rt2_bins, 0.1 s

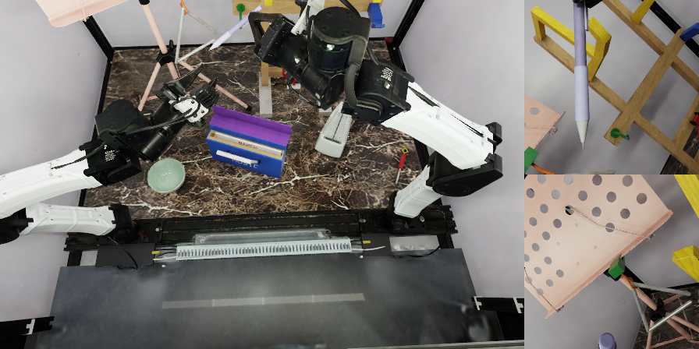R 247 -9 525, 82 57 -4, 38 -60 -71, 8. L 213 95 429, 79 -60 12, -33 -58 -74, 30. Camera -189 -3 878, 38 -1 -92, -4 -100 -1

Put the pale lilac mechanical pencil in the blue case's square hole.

0 128 128 128 128 128 128 255 127 130 128 127 128 128 175
